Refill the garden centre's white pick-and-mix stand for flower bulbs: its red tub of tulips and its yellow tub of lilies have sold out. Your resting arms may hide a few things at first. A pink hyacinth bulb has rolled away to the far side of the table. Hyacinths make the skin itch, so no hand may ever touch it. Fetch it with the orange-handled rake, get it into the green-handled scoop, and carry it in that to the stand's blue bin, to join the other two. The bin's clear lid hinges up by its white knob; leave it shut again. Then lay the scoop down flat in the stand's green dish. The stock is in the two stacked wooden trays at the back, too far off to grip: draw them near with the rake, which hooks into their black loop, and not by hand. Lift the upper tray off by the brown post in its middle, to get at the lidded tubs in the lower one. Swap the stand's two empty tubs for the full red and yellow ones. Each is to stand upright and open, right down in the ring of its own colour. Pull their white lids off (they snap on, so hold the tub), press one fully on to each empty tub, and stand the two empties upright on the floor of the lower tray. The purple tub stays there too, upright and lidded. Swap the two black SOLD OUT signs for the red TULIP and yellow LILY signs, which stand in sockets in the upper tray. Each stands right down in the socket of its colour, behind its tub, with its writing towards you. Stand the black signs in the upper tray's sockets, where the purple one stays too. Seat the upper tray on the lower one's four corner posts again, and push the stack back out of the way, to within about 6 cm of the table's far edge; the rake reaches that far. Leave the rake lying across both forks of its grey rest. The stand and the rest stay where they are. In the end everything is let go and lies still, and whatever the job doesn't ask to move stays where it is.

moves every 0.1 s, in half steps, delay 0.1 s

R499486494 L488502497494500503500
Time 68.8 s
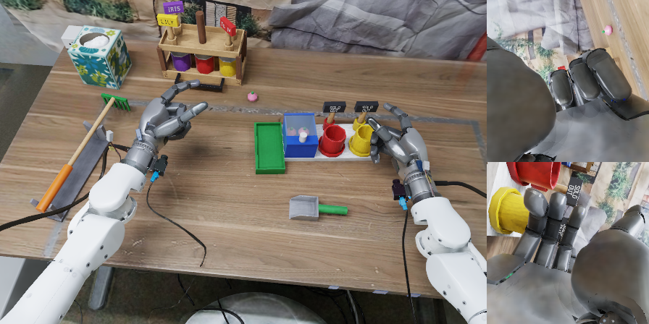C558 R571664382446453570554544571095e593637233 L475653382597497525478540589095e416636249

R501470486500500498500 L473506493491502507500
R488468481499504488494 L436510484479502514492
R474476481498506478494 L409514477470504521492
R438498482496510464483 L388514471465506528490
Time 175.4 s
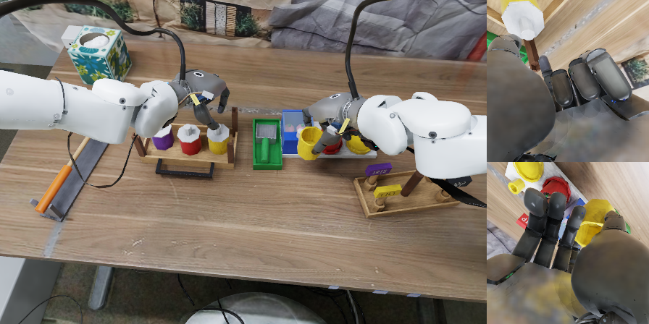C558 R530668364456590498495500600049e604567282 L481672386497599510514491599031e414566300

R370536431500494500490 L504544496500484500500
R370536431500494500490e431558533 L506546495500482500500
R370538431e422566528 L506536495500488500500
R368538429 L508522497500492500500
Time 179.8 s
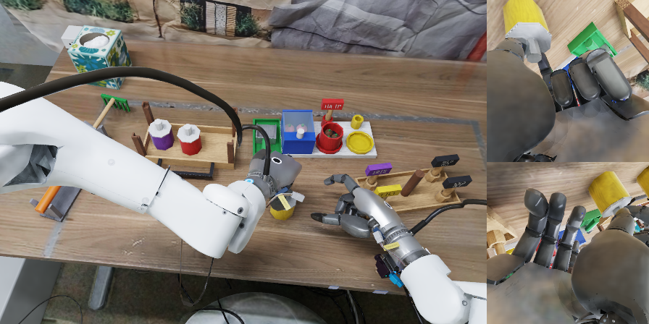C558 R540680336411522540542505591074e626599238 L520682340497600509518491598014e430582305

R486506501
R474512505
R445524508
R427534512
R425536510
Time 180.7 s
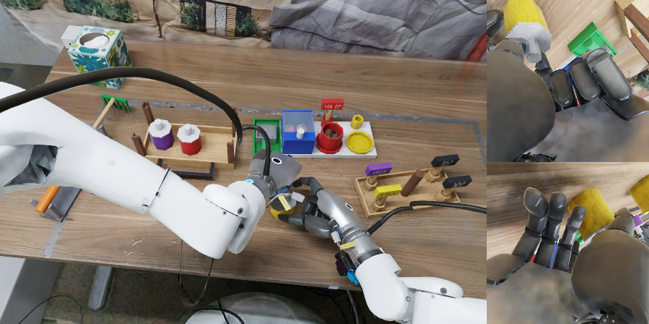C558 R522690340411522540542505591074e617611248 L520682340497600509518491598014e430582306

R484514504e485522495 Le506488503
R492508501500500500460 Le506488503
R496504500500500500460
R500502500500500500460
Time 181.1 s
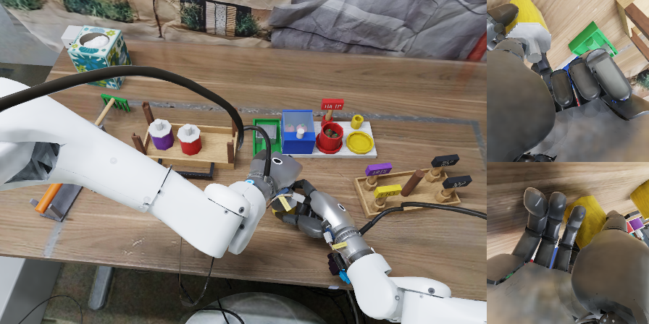C558 R520691341411521540542505591051e614613248 L520682340497599510518491598014e431581306

R500502500500500500460
R500502498500500500460
R500502498500500500460
L498498500
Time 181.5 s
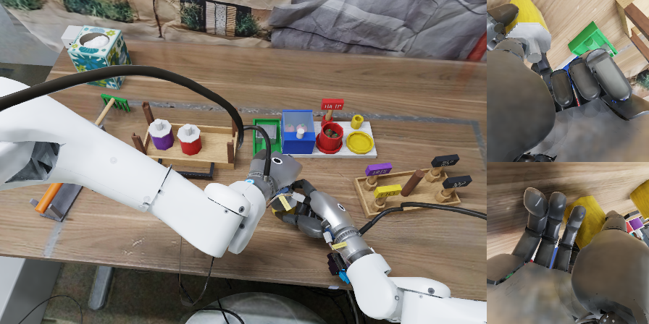C558 R520691341411521540542505591051e614614248 L520682340497599510518491598014e431581306

L500494500
L500486500
L500480500
L490466503
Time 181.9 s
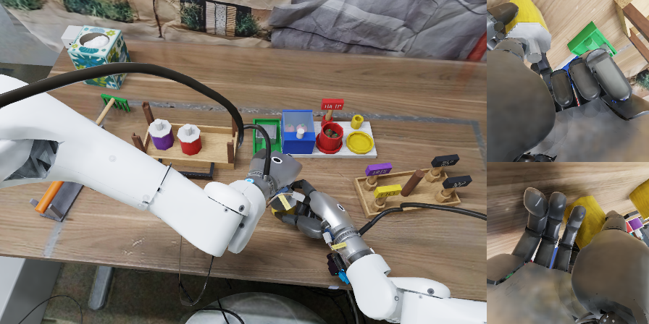C558 R520691340411521540542505591051e614614248 L520681340497600509518491598014e430580306

L483456506
L463462508502504498490
L446476504500506498490
L409498499496508500490
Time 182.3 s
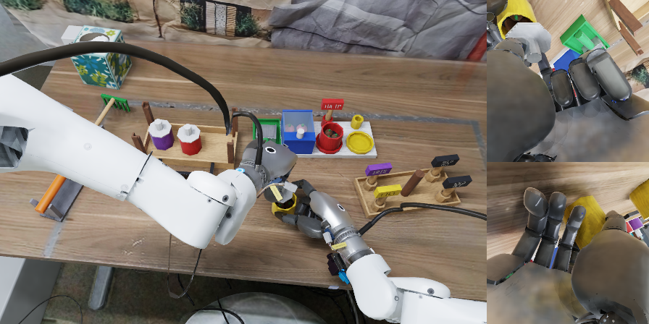C558 R520691340411521540542505591051e614614248 L515674341498599510520490598014e424573305

L391504497496512500490
L379514494496510502490
L381518494496508502490
L409518495496506502490
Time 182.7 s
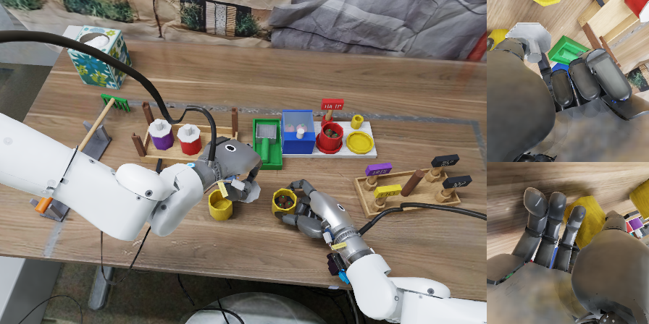C558 R520691341411521540542505591051e614614248 L497674340500600509528492596014e410563298

L430518499498504502490
L462516500
Re499506490 L476516502
Re499506490 L492506503
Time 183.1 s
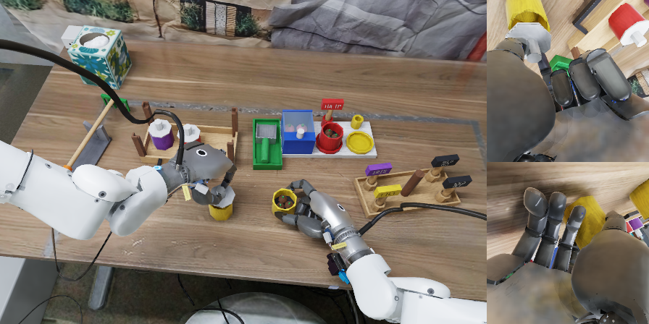C558 R520691341411521540542504591051e614614248 L485678340499600507531493595014e404560293

Le491508493
Le491506493
hold
hold
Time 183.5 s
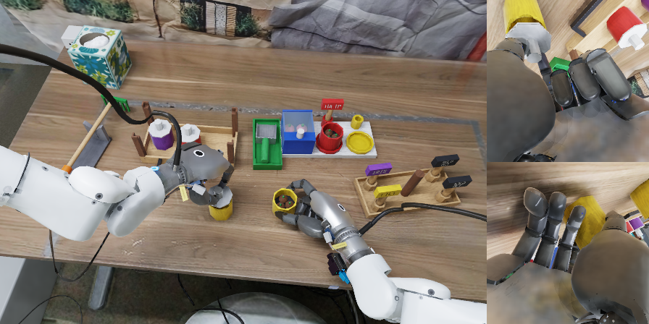C558 R520691341411521540542504591051e614614247 L484679340499600508531493595014e403561292

hold
hold
hold
hold
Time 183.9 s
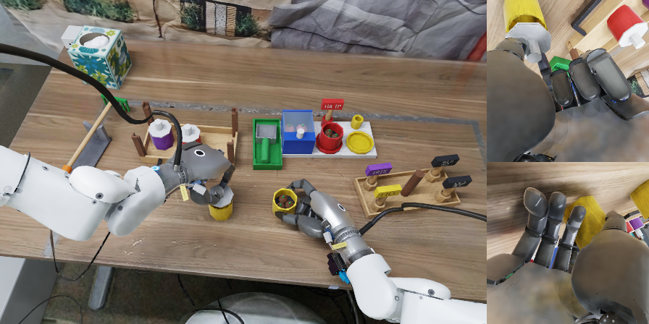C558 R520691341411521540542504591051e614614246 L484678340499600508531493595014e403561292

hold
R500500500500500500530 L500502500498502502490
R500500500500500500530 L500504500498506504490
R500500500500500500524 L500504502499506506490
R496496502 L496506500499506508490
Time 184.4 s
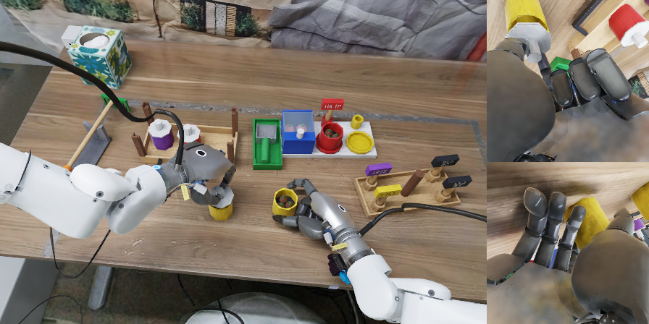C558 R521692340411522540542505591076e614614247 L484679340497600507534494594014e404560292

R498494502499496490500 L496510500498504504490
R502492502496494480500 L496514502e494516497
R504482504493490471500 L496518500e491522495
R504478504492488463500 L498518498
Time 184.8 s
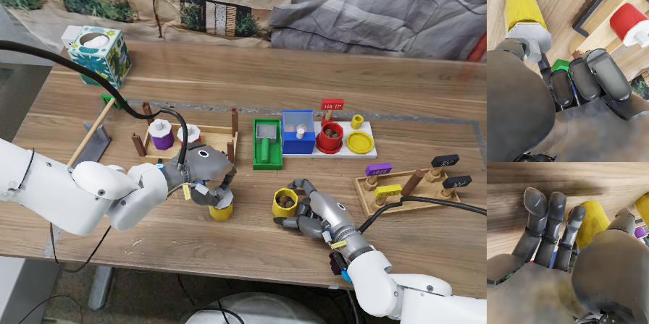C558 R522693340413535536539504592076e615611249 L484681340496600506536496593014e404561293

R503474506492486459500 L500516500
R500474504492484459500 L498516500
R493476507491484457500 L500514498
R487480511491484455500 L495516494
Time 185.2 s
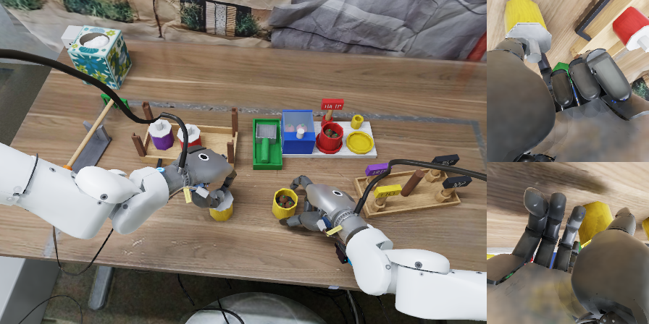C558 R524692339424560526532501595076e614605257 L484683340496600507535495593014e404563293

R479480512491482455500 L493516493
R479482514491482455500 L493514493
R481484514494484460500 L491508495
R486486516495488468500 L492502497e491502493
